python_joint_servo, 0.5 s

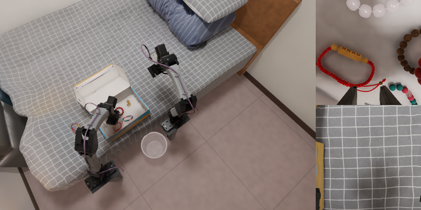R joints -14 75 91 -79 -6 -12, 276 -359 507, 47 -1 -88, -1 -100 0, 90. L joints -48 113 81 -58 3 -90, 237 36 259, -5 -4 -100, 68 -74 0, 19. Camera -243 28 1460, 31 -23 -92, -60 -80 0
right.servo_j([-0.236, 1.306, 1.596, -1.380, -0.105, -0.201])
right.gripper.move(0.090)
left.servo_j([-0.834, 1.980, 1.412, -1.007, 0.057, -1.575])
left.gripper.move(0.019)

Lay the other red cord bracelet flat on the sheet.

left.servo_j([-0.847, 1.981, 1.403, -0.964, 0.060, -1.559])
